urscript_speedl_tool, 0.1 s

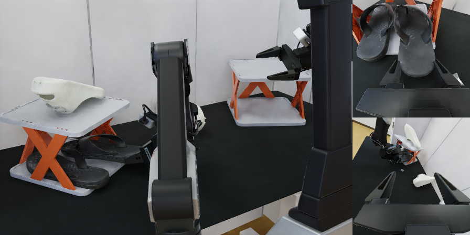R 253 295 1097, -98 13 -18, -21 -41 89, 94. L -117 512 977, -81 45 38, 44 4 90, 66. Camera 553, 0 38 93, 100 1 0

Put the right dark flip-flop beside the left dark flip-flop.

speedl(in_tool([0.000, 0.000, 0.000, 0.00, 0.00, 0.00]), a=5) # right
rq_move(0) # right
speedl(in_tool([0.000, 0.001, 0.052, -0.03, 0.06, 0.13]), a=5) # left
rq_move(185) # left
